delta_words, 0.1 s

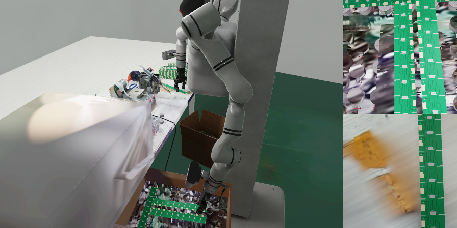R 54 699 1556, 0 100 0, 70 0 72, 49. L 113 883 814, -22 95 20, 22 -15 96, 30. Camera 721, 0 49 87, 100 0 0

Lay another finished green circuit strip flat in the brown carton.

R down 6 near 2 tipaway 0 open 1 L down 5 away 2 tipaway 0 close 30
